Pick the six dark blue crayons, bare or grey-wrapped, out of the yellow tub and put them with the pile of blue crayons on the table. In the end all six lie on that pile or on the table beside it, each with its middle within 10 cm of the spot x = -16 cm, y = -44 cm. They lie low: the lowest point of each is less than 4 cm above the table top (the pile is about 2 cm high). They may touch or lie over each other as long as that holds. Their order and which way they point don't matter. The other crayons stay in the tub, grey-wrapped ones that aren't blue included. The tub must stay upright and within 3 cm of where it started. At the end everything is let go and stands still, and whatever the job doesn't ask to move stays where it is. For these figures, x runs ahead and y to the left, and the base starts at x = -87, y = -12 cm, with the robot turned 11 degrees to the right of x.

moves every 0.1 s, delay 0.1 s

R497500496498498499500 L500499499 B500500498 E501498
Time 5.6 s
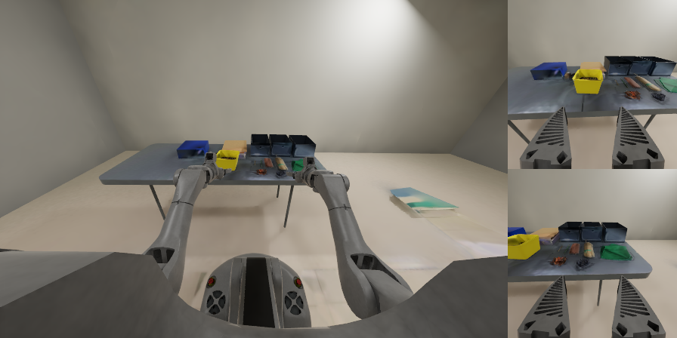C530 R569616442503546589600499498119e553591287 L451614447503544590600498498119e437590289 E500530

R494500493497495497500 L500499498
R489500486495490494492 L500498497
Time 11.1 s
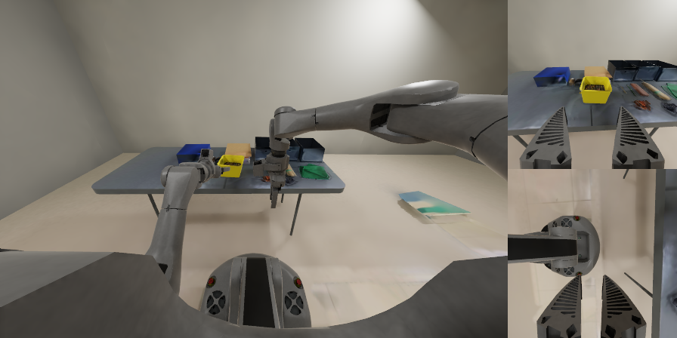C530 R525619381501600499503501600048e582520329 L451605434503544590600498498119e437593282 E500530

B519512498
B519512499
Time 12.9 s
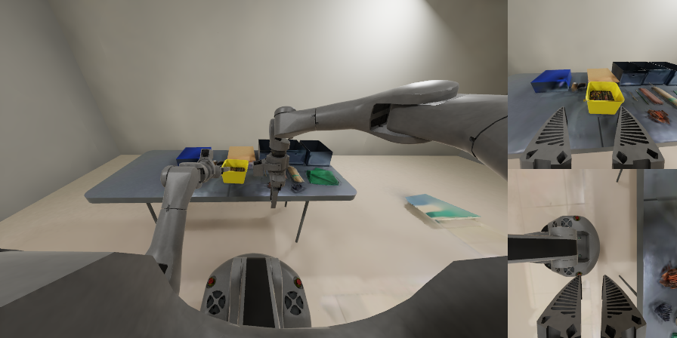C530 R525619381501600499503501600048e582520329 L451605434503544590600498498119e437593282 E500530

B519512499
B519512499
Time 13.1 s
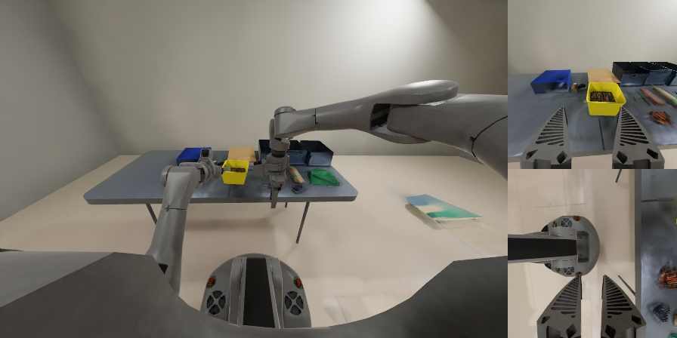C530 R525619381501600499503501600048e582520329 L451605434503544590600498498119e437593282 E500530

B519512499
B519512499
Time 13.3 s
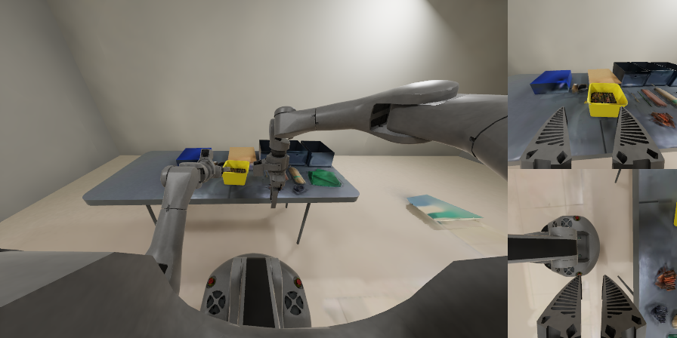C530 R525619381501600499503501600048e582520329 L451605434503544590600498498119e437593282 E500530

B518512499
B518512499
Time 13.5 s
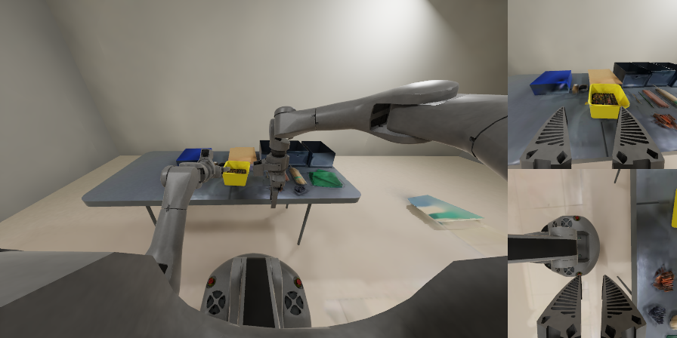C530 R525619381501600499503501600048e582520329 L451605434503544590600498498119e437593282 E500530

B519511499
B519511499
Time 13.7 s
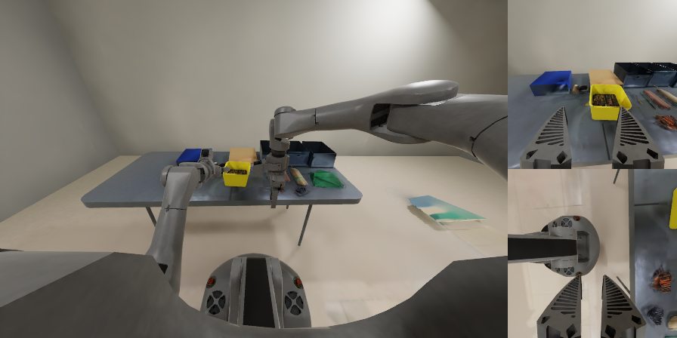C530 R525619381501600499503501600048e582520329 L451605434503544590600498498119e437593282 E500530

B519511499
B519512499
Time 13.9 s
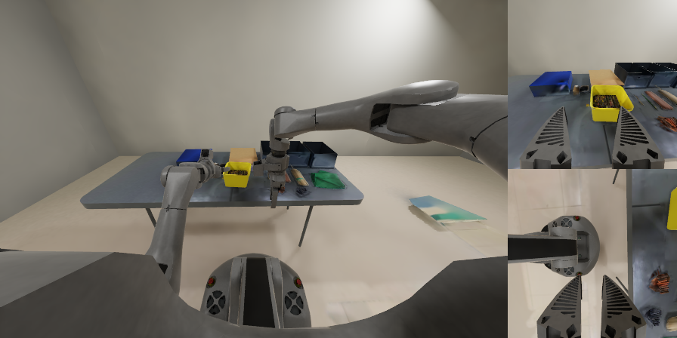C530 R525619381501600499503501600048e582520329 L451605434503544590600498498119e437593282 E500530

B519512498
B519512498
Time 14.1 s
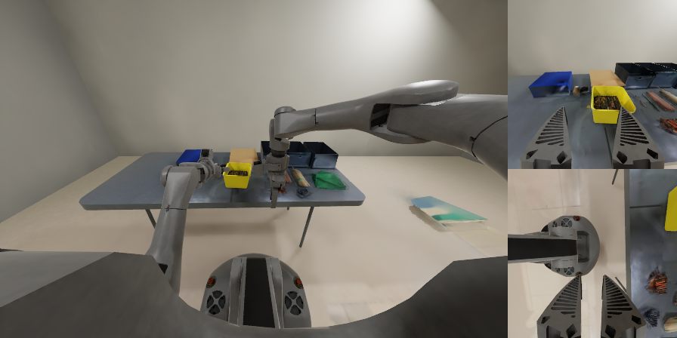C530 R525619381501600499503501600048e582520329 L451605434503544590600498498119e437593282 E500530

B519512499
B519512499
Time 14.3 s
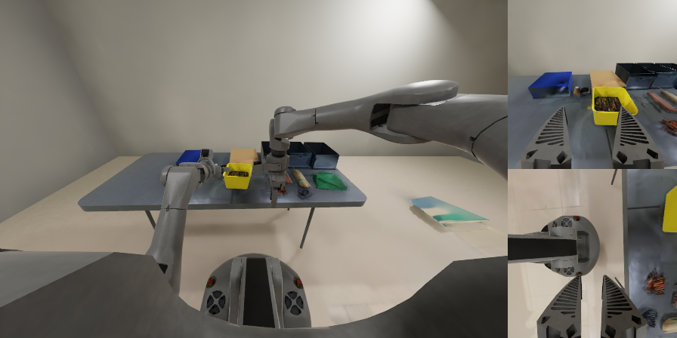C530 R525619381501600499503501600048e582520329 L451605434503544590600498498119e437593282 E500530

B519512499
B519511499
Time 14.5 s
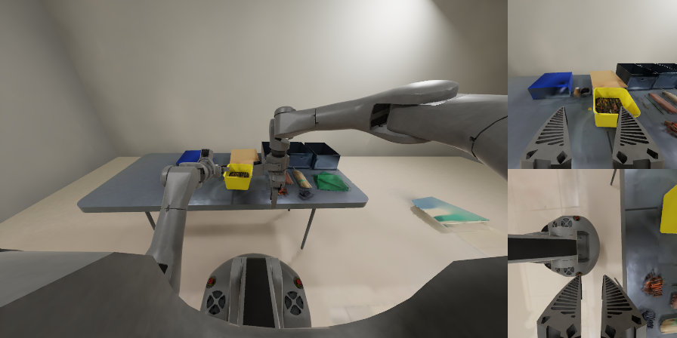C530 R525619381501600499503501600048e582520329 L451605434503544590600498498119e437593282 E500530

B519511499
B519511499
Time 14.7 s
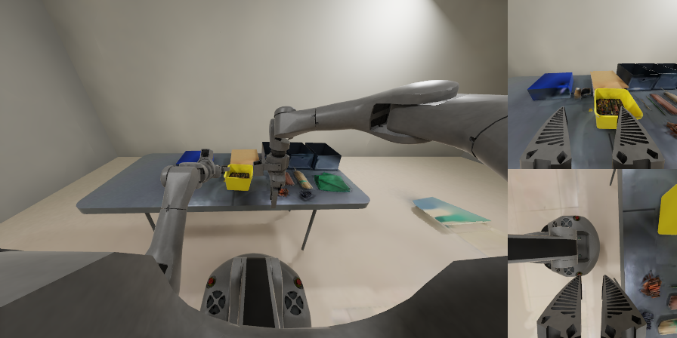C530 R525619381501600499503501600048e582520329 L451605434503544590600498498119e437593282 E500530

B519512499
B519512499
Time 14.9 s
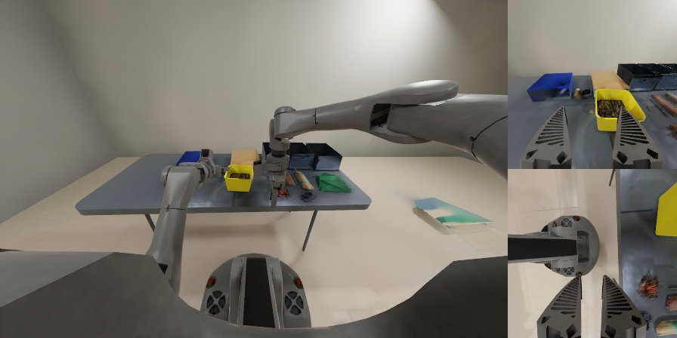C530 R525619381501600499503501600048e582520329 L451605434503544590600498498119e437593282 E500530

B519512499
B519512499
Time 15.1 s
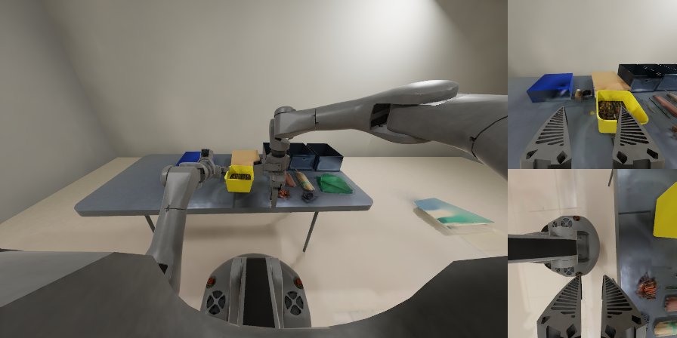C530 R525619381501600499503501600048e582520329 L451605434503544590600498498119e437593282 E500530

B519512498
B519512498
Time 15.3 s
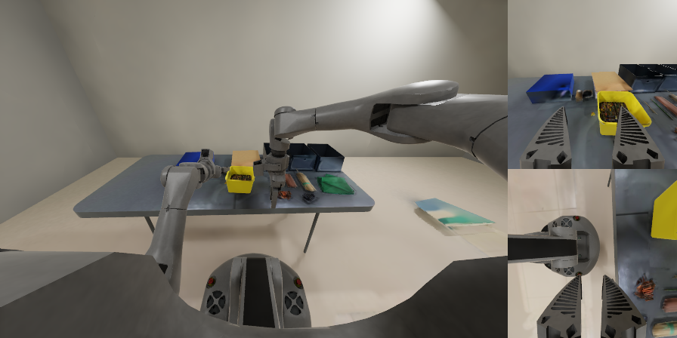C530 R525619381501600499503501600048e582520329 L451605434503544590600498498119e437593282 E500530

B519512499
B519511499
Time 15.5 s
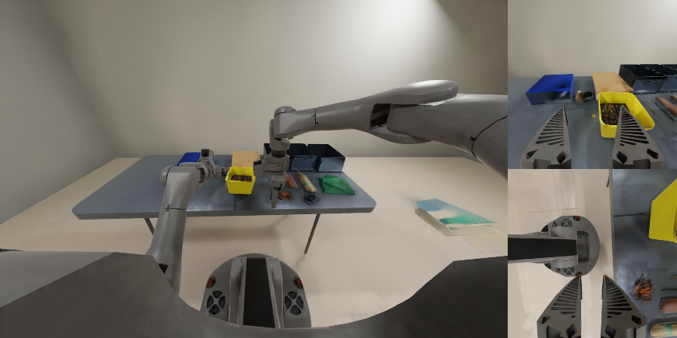C530 R525619381501600499503501600048e582520329 L451605434503544590600498498119e437593282 E500530

B519511499
B519511499
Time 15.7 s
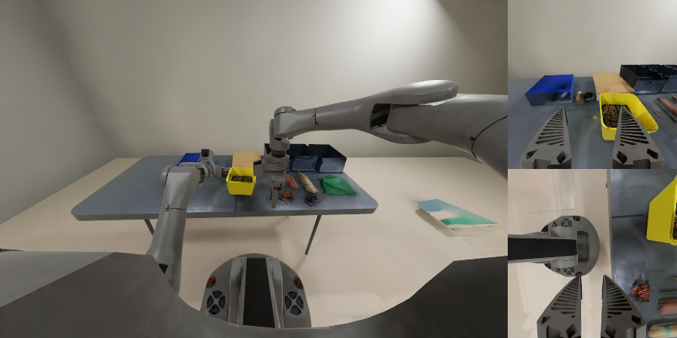C530 R525619381501600499503501600048e582520329 L451605434503544590600498498119e437593282 E500530

B518512499
B518512499
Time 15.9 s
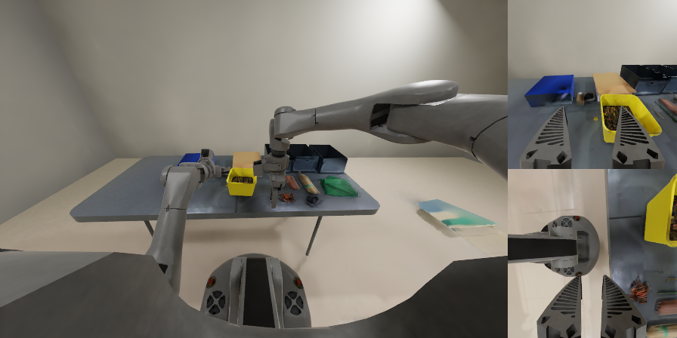C530 R525619381501600499503501600048e582520329 L451605434503544590600498498119e437593282 E500530

B519512499
B519512499
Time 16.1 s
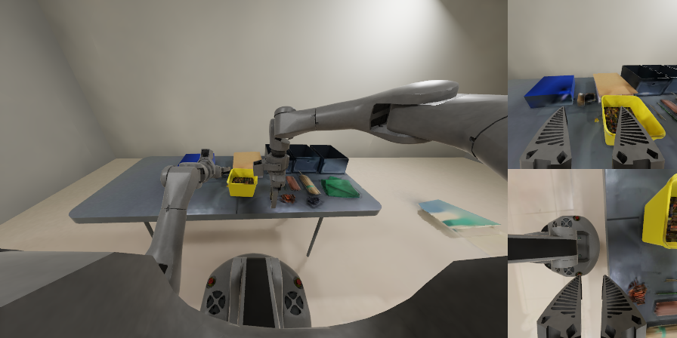C530 R525619381501600499503501600048e582520329 L451605434503544590600498498119e437593282 E500530

B519512499
B519512499
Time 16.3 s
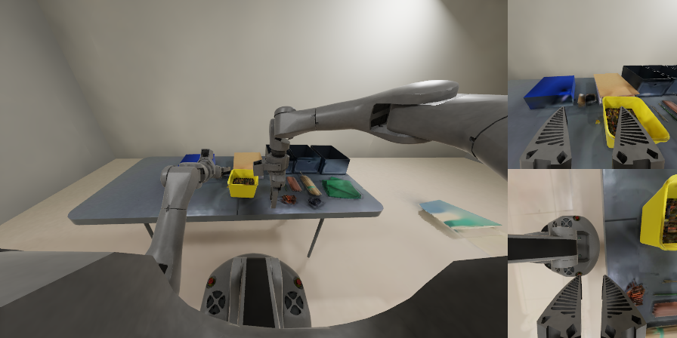C530 R525619381501600499503501600048e582520329 L451605434503544590600498498119e437593282 E500530

B519512499
B519511498
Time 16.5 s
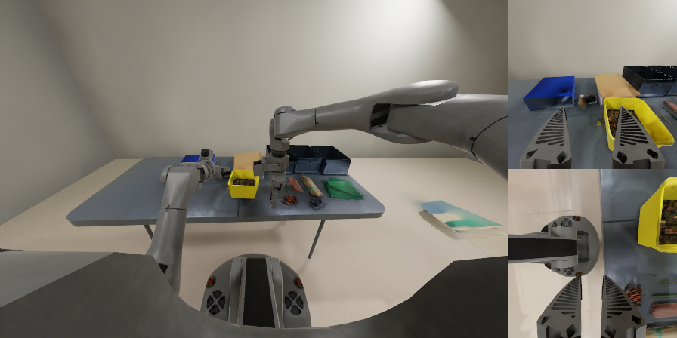C530 R525619381501600499503501600048e582520329 L451605434503544590600498498119e437593282 E500530

B519511498
B519511499
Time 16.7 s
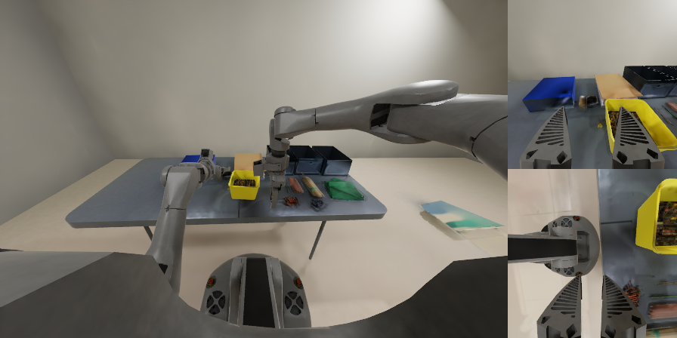C530 R525619381501600499503501600048e582520329 L451605434503544590600498498119e437593282 E500530

B519512499
B519512499
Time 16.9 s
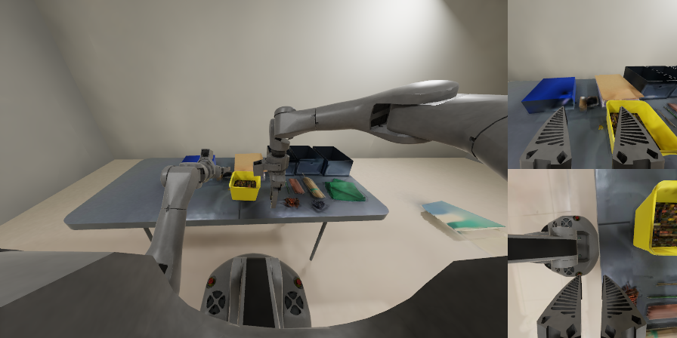C530 R525619381501600499503501600048e582520329 L451605434503544590600498498119e437593282 E500530

B519512499
B519512499
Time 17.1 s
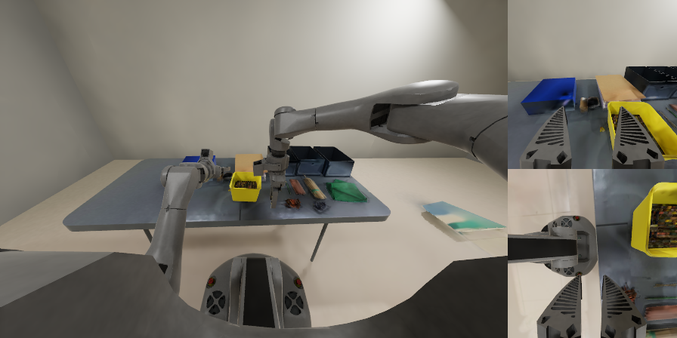C530 R525619381501600499503501600048e582520329 L451605434503544590600498498119e437593282 E500530

B519512499
B519512499
